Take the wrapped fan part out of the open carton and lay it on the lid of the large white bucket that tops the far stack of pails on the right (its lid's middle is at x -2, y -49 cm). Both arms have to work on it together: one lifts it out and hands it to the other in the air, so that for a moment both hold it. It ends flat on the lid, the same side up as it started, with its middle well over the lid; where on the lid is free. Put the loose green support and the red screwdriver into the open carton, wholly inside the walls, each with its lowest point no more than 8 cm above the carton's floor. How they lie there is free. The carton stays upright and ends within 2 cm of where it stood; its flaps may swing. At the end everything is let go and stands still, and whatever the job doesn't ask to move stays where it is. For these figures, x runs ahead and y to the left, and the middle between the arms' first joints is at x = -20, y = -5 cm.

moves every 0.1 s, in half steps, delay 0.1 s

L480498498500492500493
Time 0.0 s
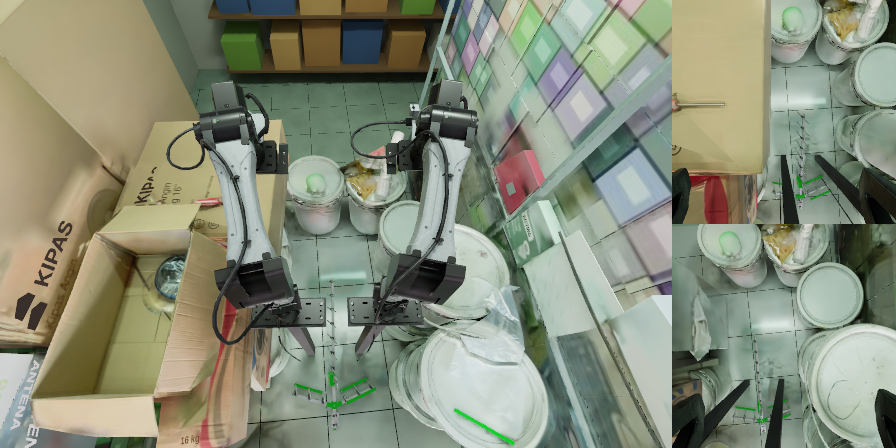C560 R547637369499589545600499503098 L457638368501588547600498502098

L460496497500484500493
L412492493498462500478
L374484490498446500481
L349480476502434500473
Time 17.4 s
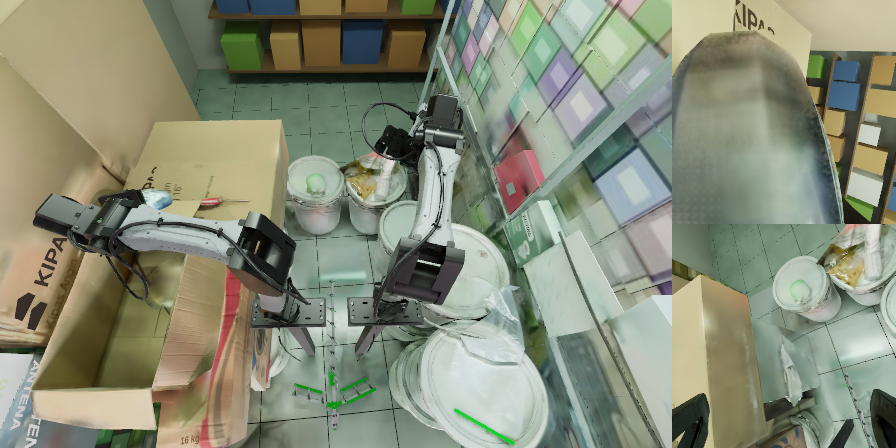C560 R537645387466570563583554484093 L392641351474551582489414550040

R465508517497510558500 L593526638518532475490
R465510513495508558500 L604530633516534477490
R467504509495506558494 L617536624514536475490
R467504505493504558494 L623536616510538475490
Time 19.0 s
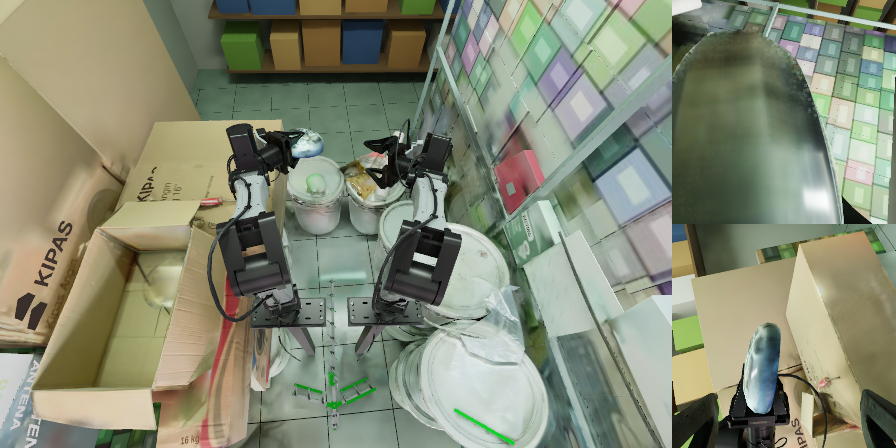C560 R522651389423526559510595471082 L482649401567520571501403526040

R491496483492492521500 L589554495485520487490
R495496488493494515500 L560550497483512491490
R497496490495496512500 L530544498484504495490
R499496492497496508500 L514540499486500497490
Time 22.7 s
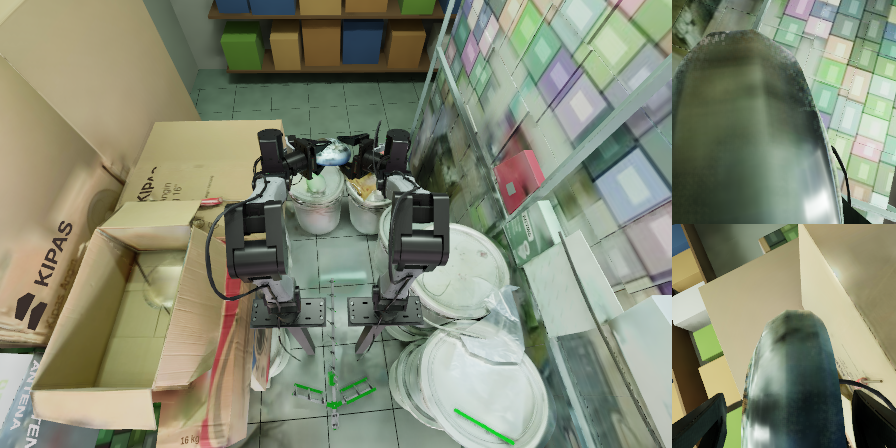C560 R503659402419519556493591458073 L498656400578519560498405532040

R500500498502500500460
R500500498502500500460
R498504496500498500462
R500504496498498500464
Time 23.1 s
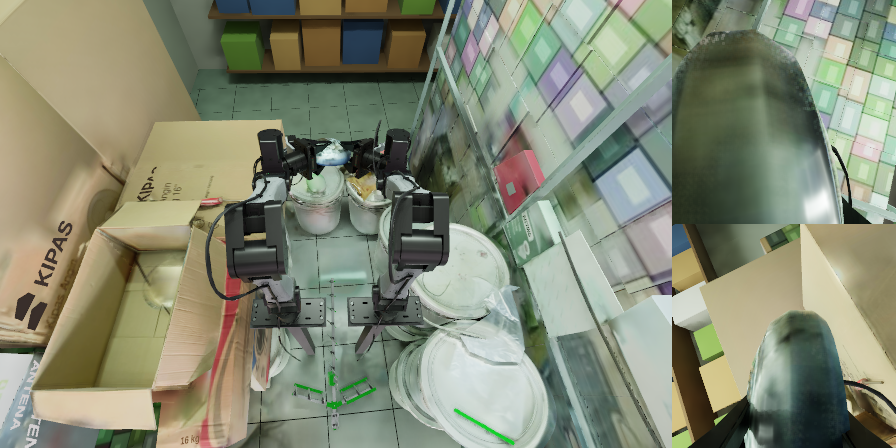C560 R503658402419518556492591459037 L498656400578519560498405532040

R500504496500500500464
R500504496500500500464
R498504496
R498504496
R500504496
R500504496
R500504496
hold
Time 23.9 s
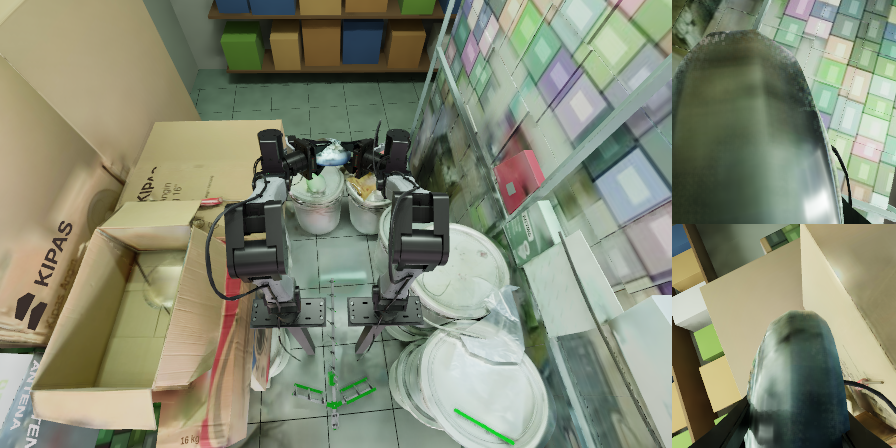C560 R503658402419518556492591459037 L498656400578519560498405532040

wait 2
L500496500
hold
L500496500
L500496500
L500496500
L500496500502500500531
L498496498502500500531
L498496498500500500525
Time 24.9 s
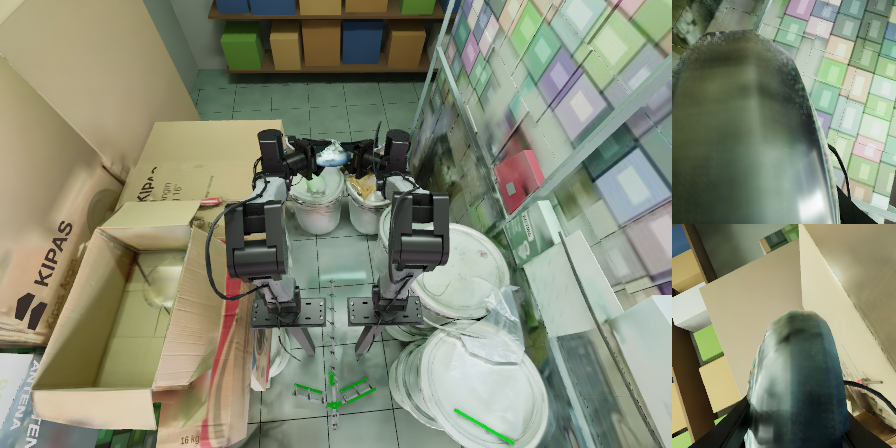C560 R503660402419519556492591458037 L498656400578519560499405532057

R500486504 L498496498
R500486504 L483492487
R500486506 L468490475
R515490509502504498490 L432478448
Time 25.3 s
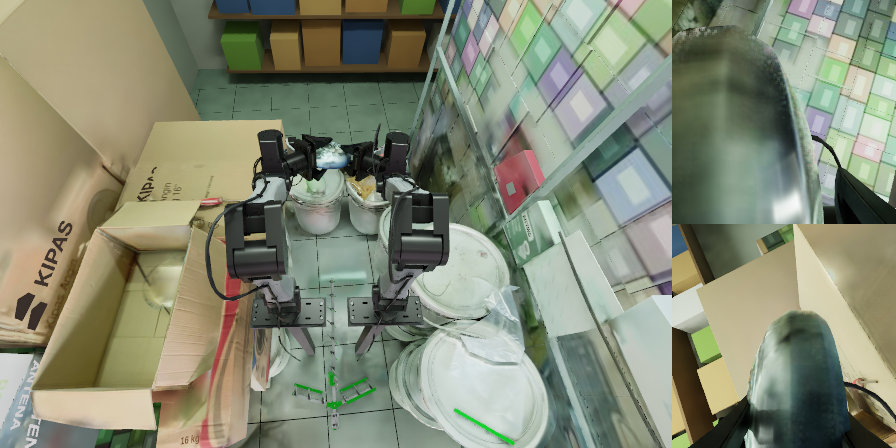C560 R503661401419520556493590458037 L498657399578520559498406534069

R533496513502508496490 L399470428506498502500
R576504522503518490490 L385488457497484512500
R618510531503530486490 L388510495490472523500
R646516532505536482490 L382532543479458538500
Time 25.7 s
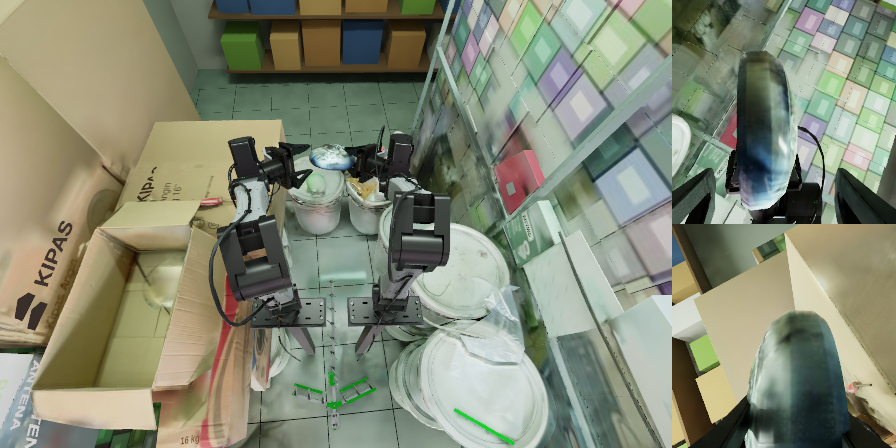C560 R509664402423524559492589454037 L482656391574526562494410543069

R652520528506538478490 L366552570470444550500
R657526521504538476490 L348578568455436559494
R659532515504536474490 L333594551445432562494
R658540501502536474490 L323588526442434568495
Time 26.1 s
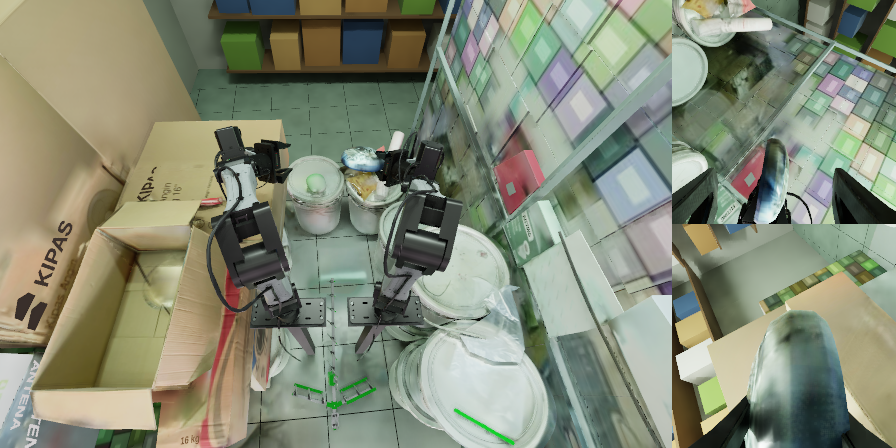C560 R537669404441532574490588454037 L463665399547556568499423564064

R655550488498534474490 L317582505438438571500
R653560474494534475490 L315570479436442575500
R649566466492532477490 L315560461434446577500
R642572449492532479490 L318544437430452579494
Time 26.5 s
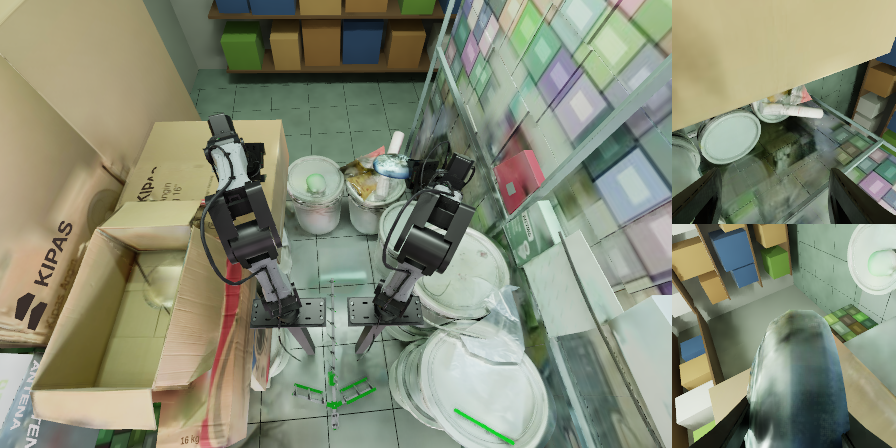C560 R562676400462539584492589455037 L441677398509586551499449586062

R635580437489530481490 L321528426426458578494
R625586422487530483490 L338510423432466575500
R617592415485528485490 L355496426438474569500
R606594404485528487490 L389490437452480554500
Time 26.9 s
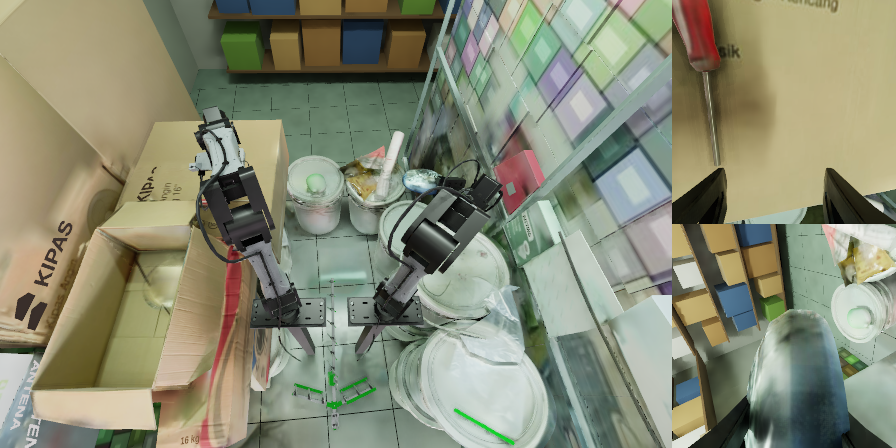C560 R584686389482546587492588452037 L420680388475595517495481598057

R601594396485528487490 L412488451462486543500
R589594387485528489490 L439492465476490530500
R581592384485526489490 L456496474482494521500
R566592377485526489490 L467500481487496513500
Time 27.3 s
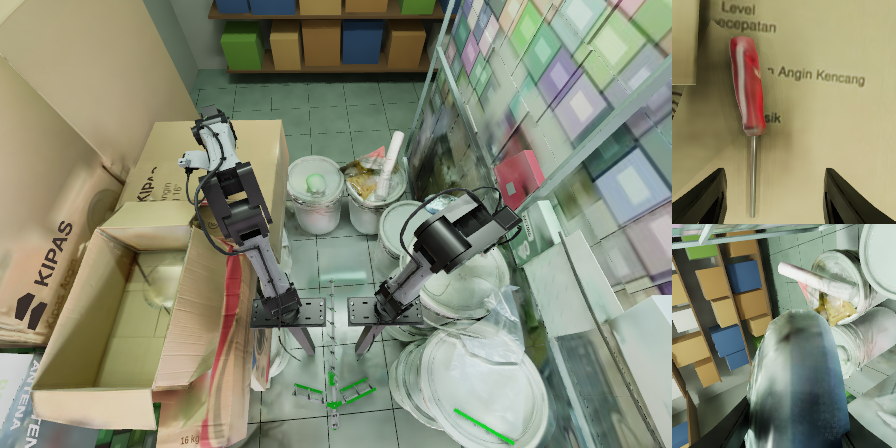C560 R599696374499552586489585449037 L413679384461592506493490599057

R556592374485524489490 L471502484489496509500
R537598395487518493490 L475502484489496509500
R524604420490514495490 L475502484489496509500
R504604454494506500490 L481502488491498507500
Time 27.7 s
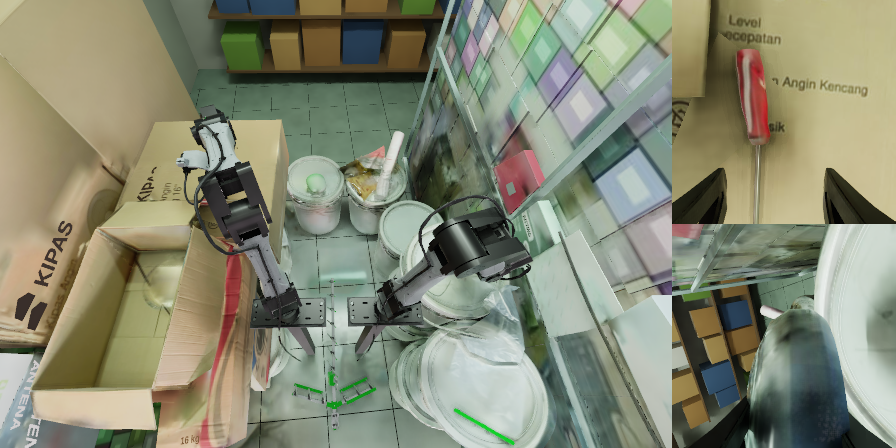C560 R611709356516556581488583445037 L411679383459591504492492599057

R488602475496502506490 L487500493496498504500
R483586487497500508490 L494500496
R483570489497500508490
R483550489497500508490
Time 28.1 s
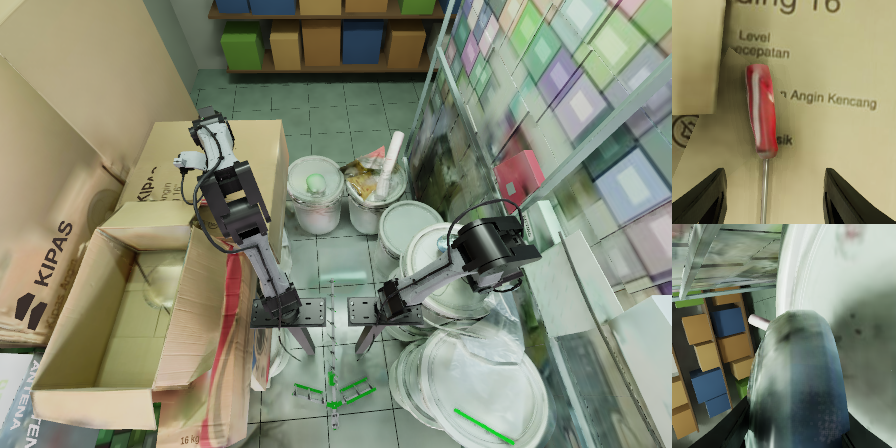C560 R612722353518557580489582444037 L409679382457590501491495599057

R485538491499502508490
R489526491500502506490
R487524491499502508490
R485522491499502510490
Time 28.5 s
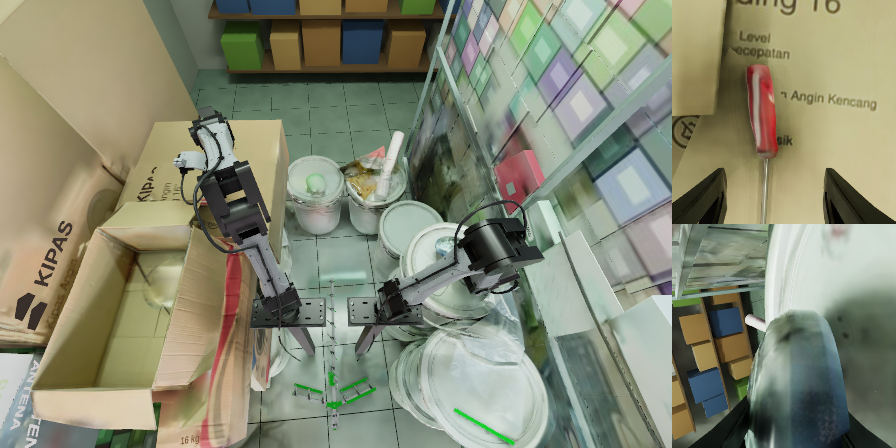C560 R612725353518557580490582444037 L409679382456590501491495599057

R485520491499502508490
R487520491499502508490
R487520491499502508490
R487516491499502508490
R493508493
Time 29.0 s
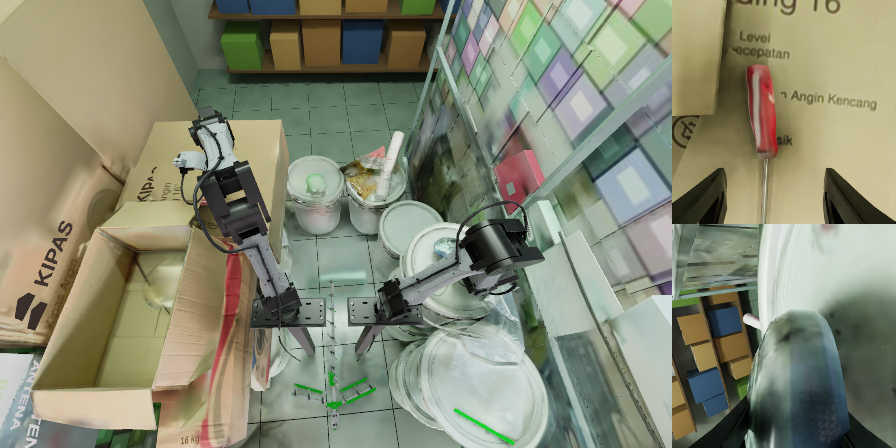C560 R610728352517558580487581443037 L409679382456590501491495599057

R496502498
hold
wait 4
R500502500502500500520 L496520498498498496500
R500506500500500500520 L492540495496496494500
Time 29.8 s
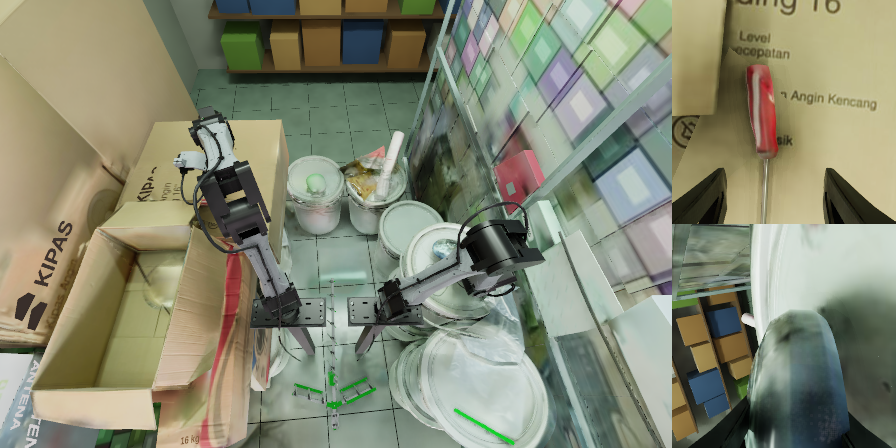C560 R610728351517558579487581443038 L409679382457590501491495599057

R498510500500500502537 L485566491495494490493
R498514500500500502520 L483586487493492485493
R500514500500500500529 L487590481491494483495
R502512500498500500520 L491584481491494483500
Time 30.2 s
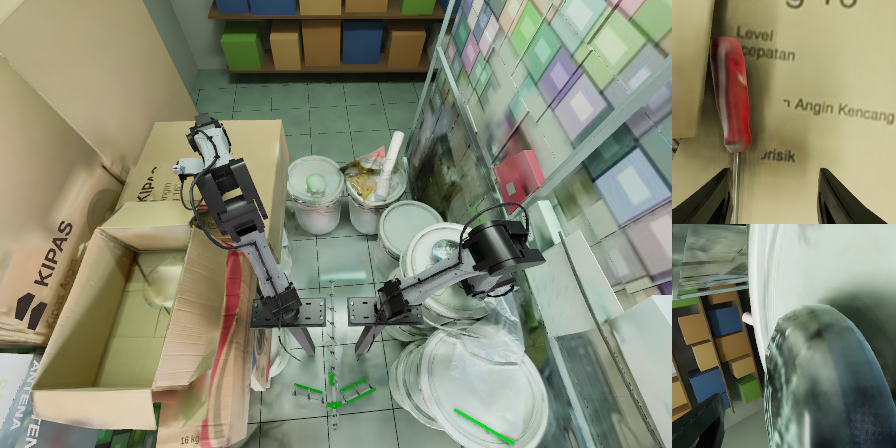C560 R610729351516558580487582444081 L406687382460592498487496599050

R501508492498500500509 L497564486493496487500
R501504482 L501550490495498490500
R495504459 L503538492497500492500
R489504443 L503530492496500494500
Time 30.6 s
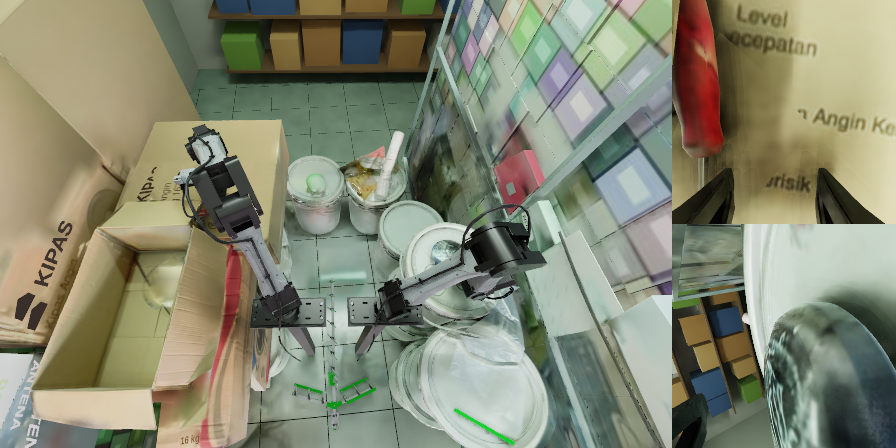C560 R610730350516558580485582444095 L404695380465594495484499599048

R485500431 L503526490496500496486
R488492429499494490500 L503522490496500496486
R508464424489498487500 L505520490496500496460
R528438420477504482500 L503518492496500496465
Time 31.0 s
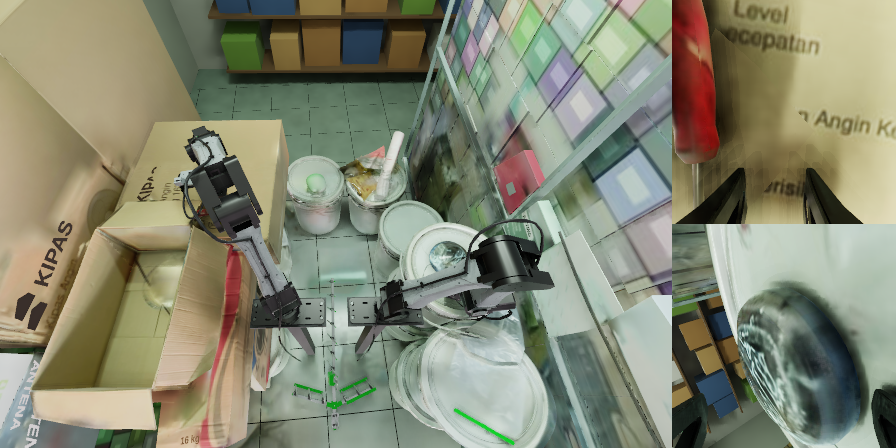C560 R605733337514560579475579444095 L404696380466594495484499599023

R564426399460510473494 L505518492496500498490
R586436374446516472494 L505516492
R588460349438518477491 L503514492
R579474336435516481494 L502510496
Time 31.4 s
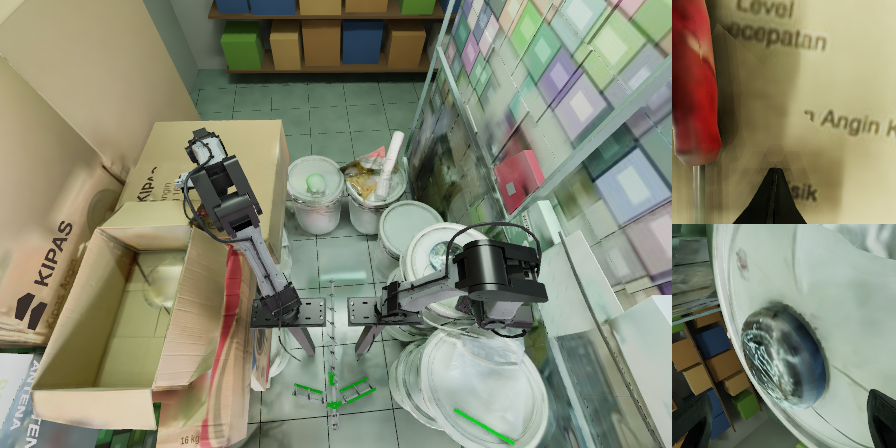C560 R610723322521570568471571436088 L404697379467594494484500599000

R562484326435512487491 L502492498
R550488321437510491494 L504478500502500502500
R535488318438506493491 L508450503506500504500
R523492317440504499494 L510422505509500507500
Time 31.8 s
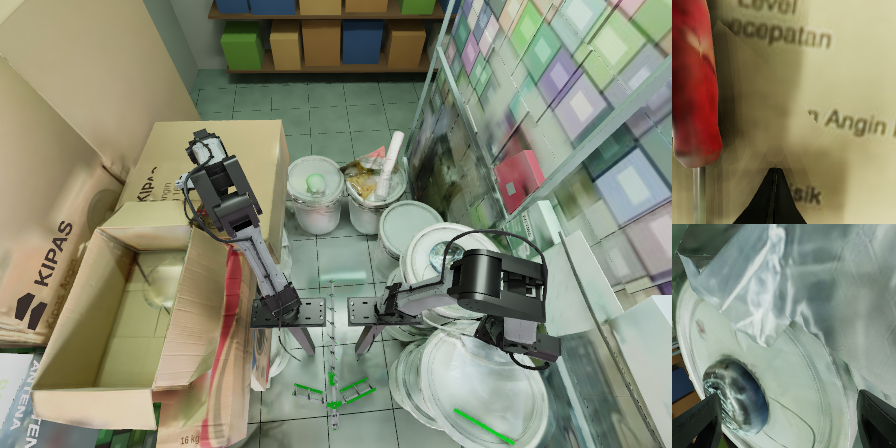C560 R618722296529584546464554424077 L405698379467594494484501599000

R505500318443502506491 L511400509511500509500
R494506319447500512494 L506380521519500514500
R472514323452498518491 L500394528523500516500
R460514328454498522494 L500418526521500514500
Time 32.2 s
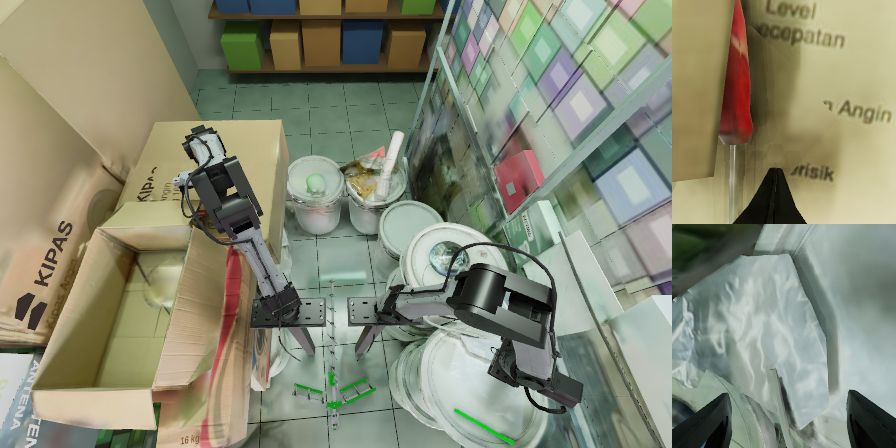C560 R619721269529593525458535417065 L406692377468595492484503599000

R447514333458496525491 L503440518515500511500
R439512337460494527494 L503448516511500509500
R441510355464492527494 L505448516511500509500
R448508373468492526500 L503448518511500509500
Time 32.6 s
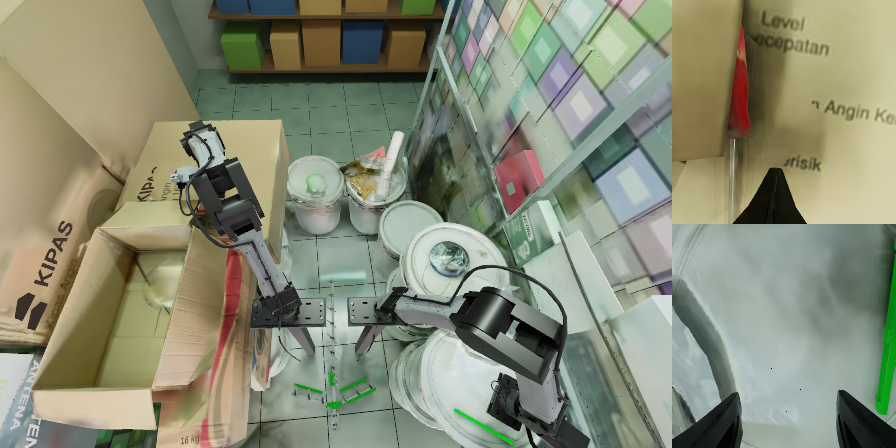C560 R610724244519598509452517414055 L406689378467594494483501599000

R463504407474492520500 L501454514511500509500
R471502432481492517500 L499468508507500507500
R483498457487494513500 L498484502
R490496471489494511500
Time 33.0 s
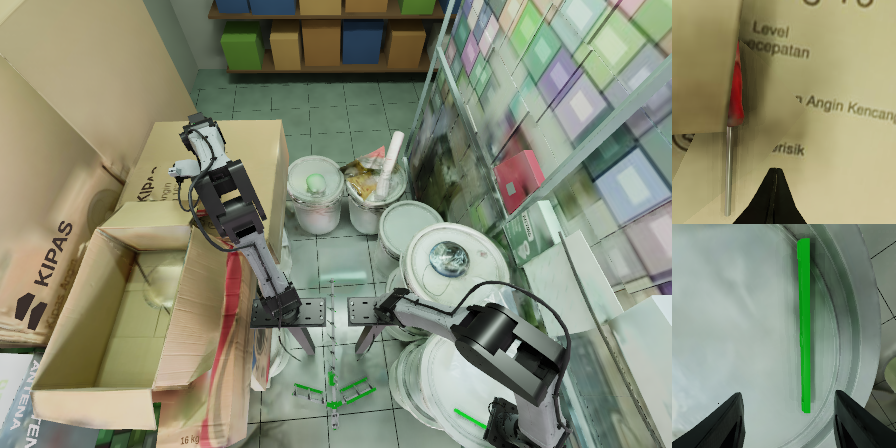C560 R605726232512599501452507412052 L407683380464593499484495599000

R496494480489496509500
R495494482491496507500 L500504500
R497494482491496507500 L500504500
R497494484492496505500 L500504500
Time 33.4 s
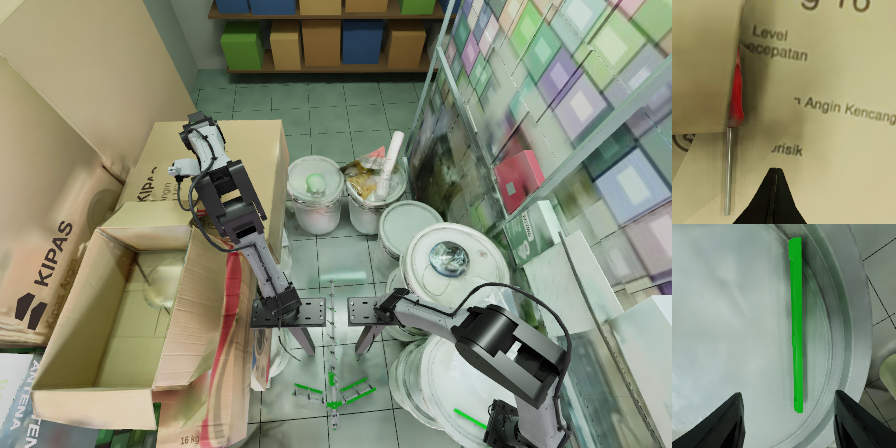C560 R604726231511599500453505412052 L406682380464593499484495599000

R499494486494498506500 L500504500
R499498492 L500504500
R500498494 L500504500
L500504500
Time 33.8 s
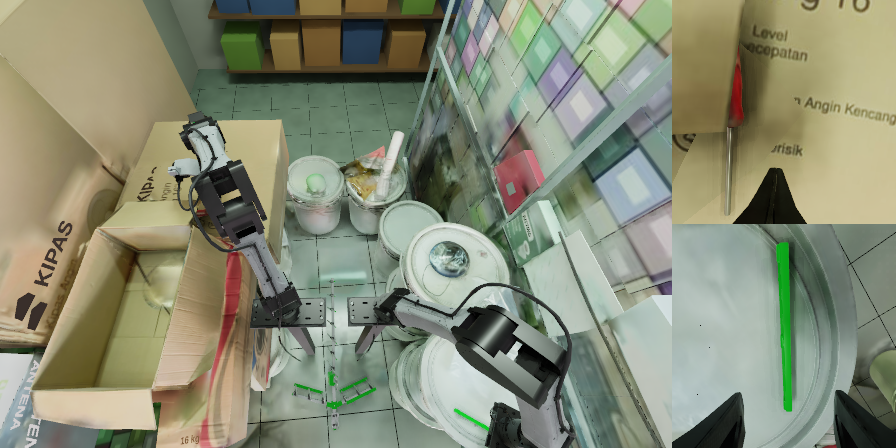C560 R604725229509600497454501411052 L406682380463593499484495599000

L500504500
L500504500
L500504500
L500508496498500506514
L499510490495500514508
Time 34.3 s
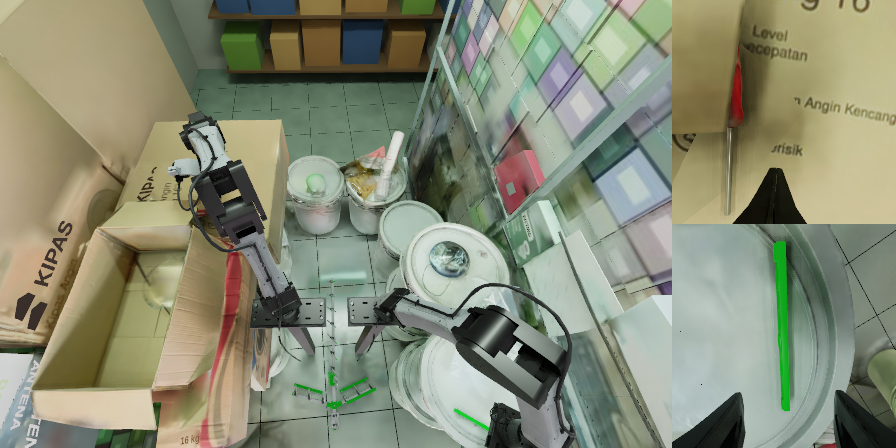C560 R604725229508600497454501411052 L406682380463593499484495599004

L502522476490500529520
L505530456483500541515
L502526446480498549528
L495518441482496555520
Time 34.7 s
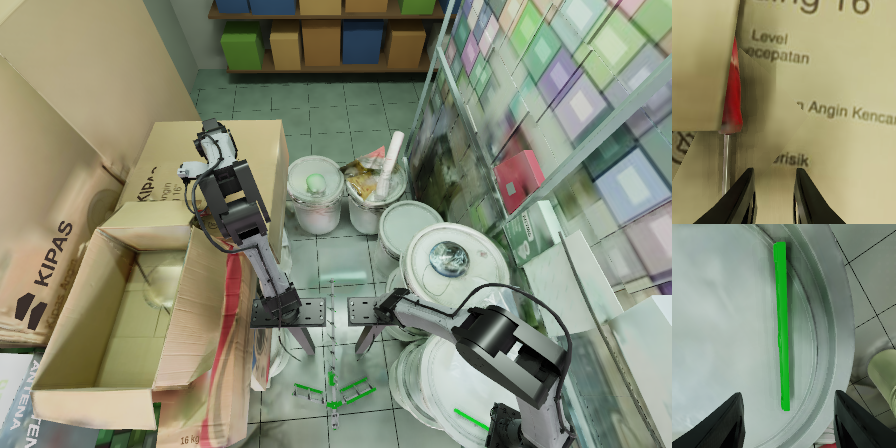C560 R604725229508600497454501411052 L407687379450587496487497599030

L482518444484494547512
L476522448485494537500
L467524457490496523500
L467528461491498513500
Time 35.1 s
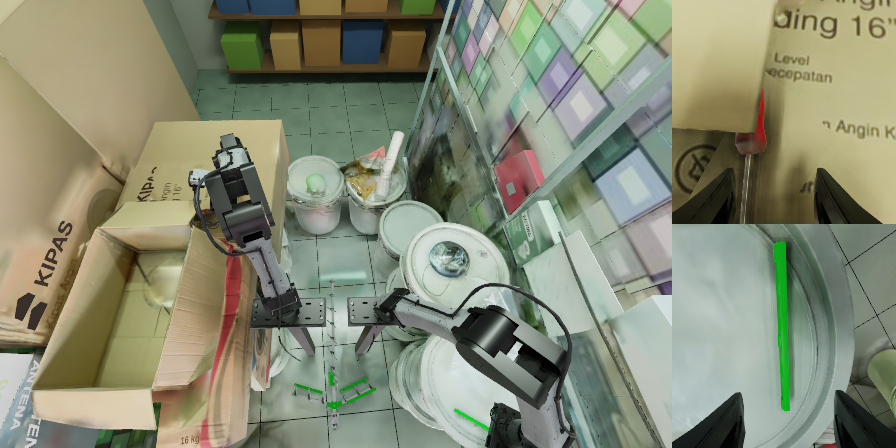C560 R604725229508600497454501411052 L405691374433573492487498599047

L467532465492498505500
L465538461490498501500
L473538464488498499500
L483540465486500497500
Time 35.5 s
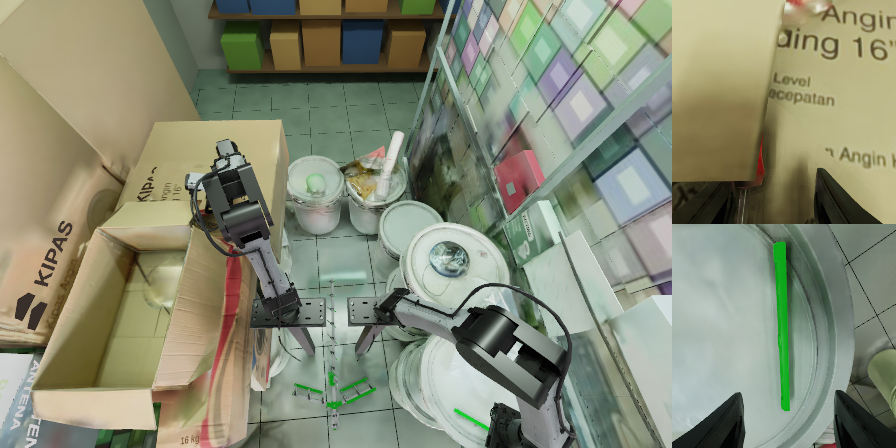C560 R604725229508600497454501411052 L400693373429570493486496599047

L490538469486500497489
L494538469486500495489
L496536470488498495460
L498532472488498495464
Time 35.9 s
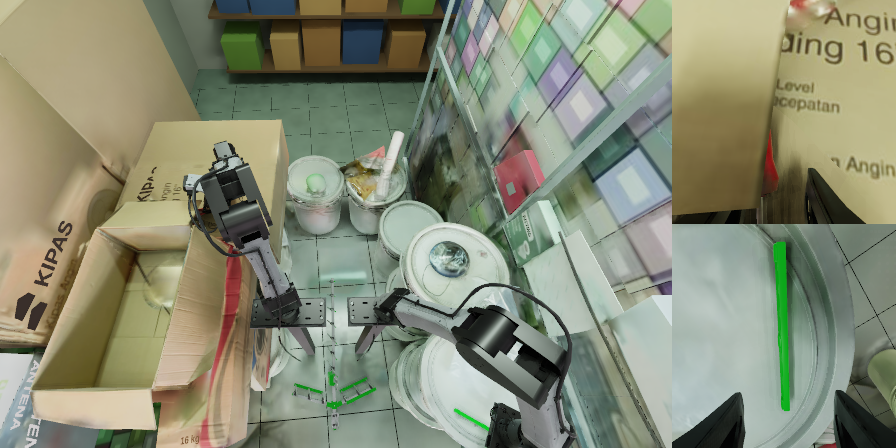C560 R604725229508600497454501411052 L399694373428569493487496599027

L498532472488498495483
L498532472488498495483
L498532474490498495483
L502530478491500493490
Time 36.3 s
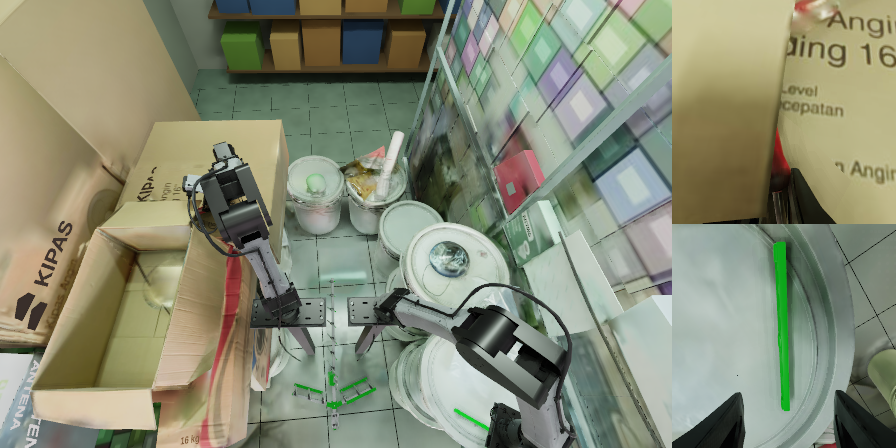C560 R604725229508600497454501411052 L398694372428568492486497599018

L507528487493500491490
L510524497493500491490
L517516513495500492490
L520508532497500492490
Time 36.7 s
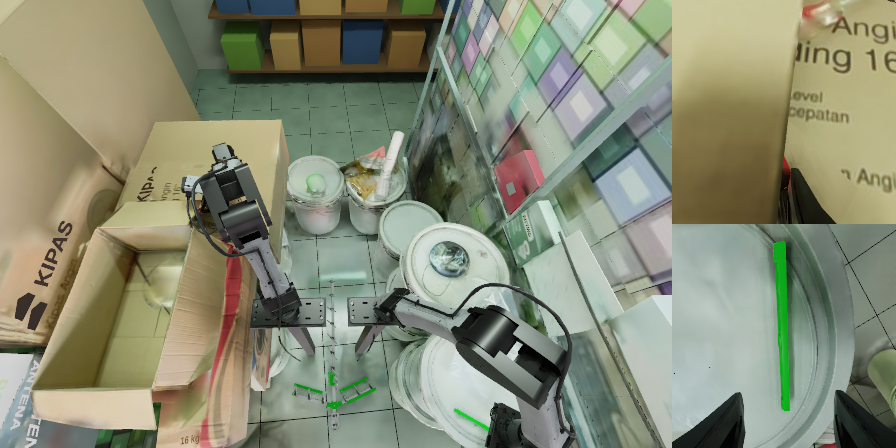C560 R604725229508600497454501411052 L397694371427568491486498599018

L523492544499502492490
L526476556504502494490
L527452564510502497490
L524428572516502499490
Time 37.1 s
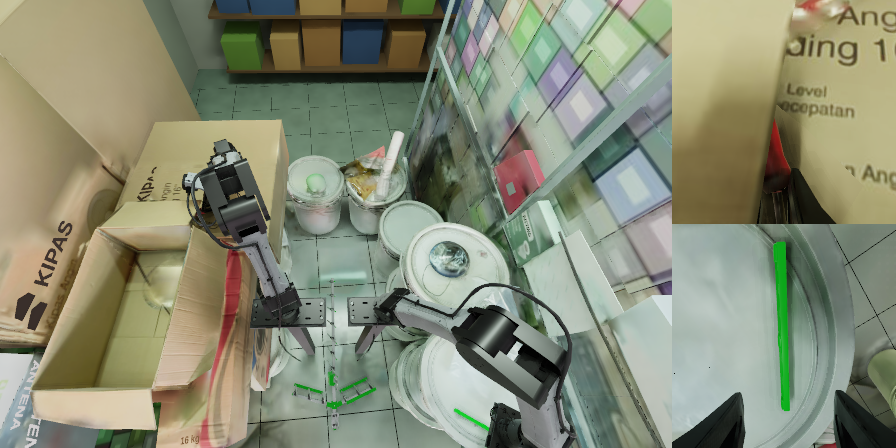C560 R604725229508600497454501411052 L399694372430569483485509598018

L515420569520502504490
L507418561521500508490
L506440547519500508490
L505456539518500505490
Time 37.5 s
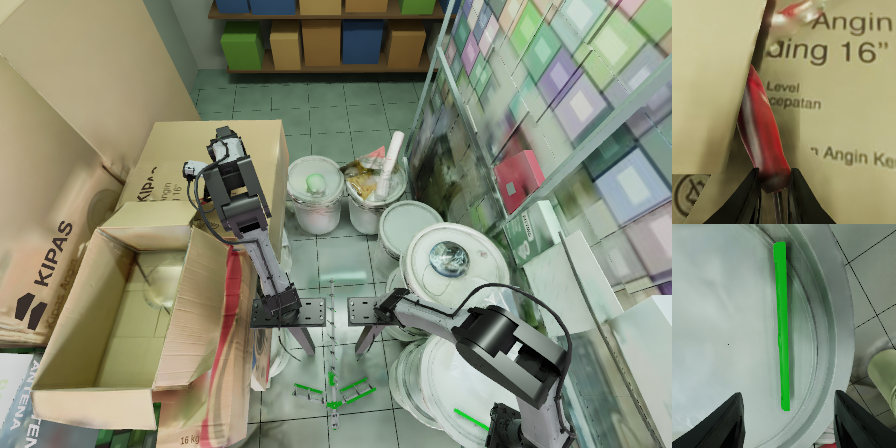C560 R604725229508600497454501411052 L401687377432571484485508599018

L505464533516502505490
L505464533514502505490
L505464533513502507490
L505464533513502507490
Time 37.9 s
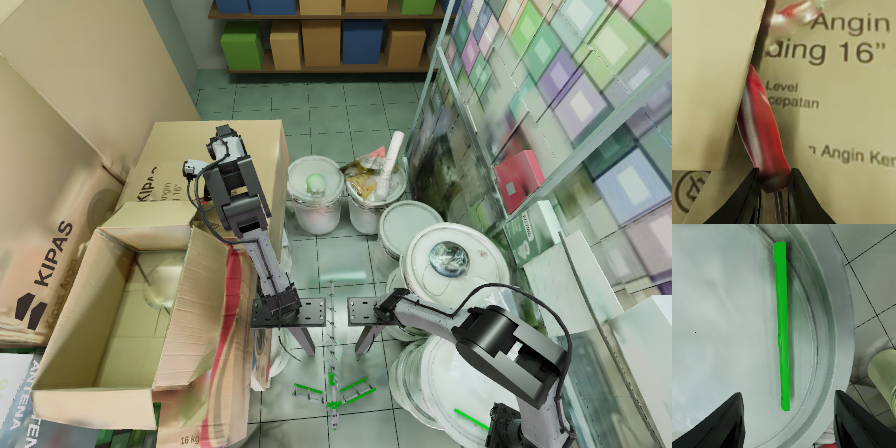C560 R604725229508600497454501411052 L401687378432572484485508599018

L504468526511500507490
L501478516508500505490
L498484506506500504490
L498490500
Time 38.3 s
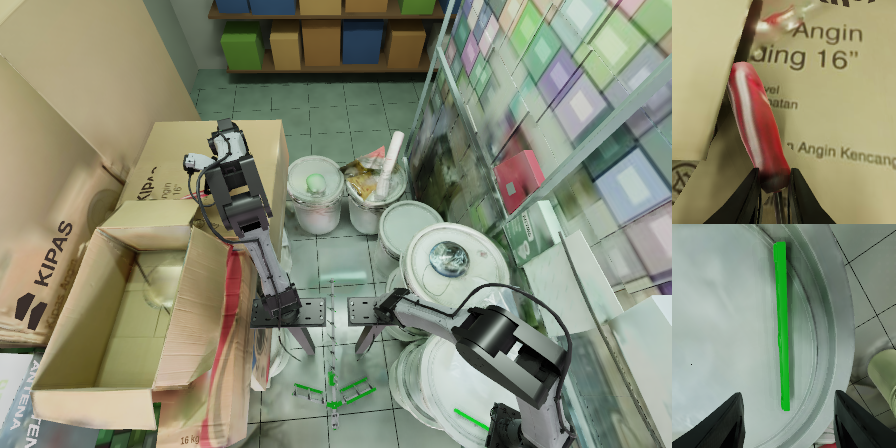C560 R604725229508600497454501411052 L402684381431571488486503599018

L500492500
L500492498
L498492498
L498494498
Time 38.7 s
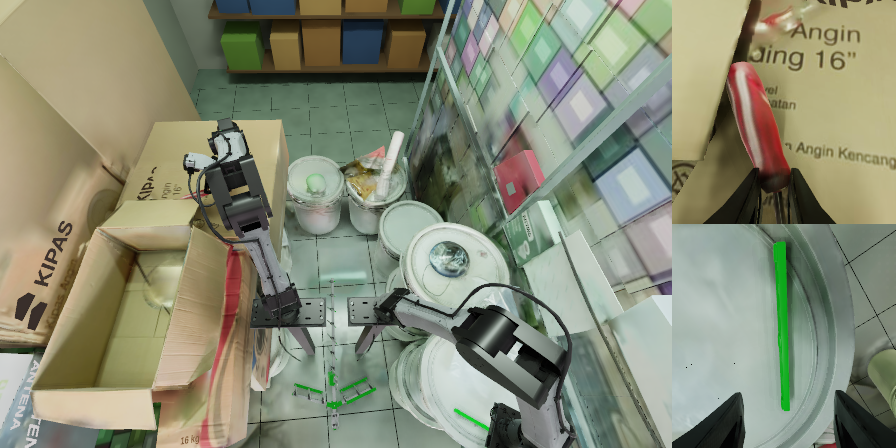C560 R604725229508600497454501411052 L402684382430571489486502599018

L500494496
L500494496
L500494496
L500496496
L500496496
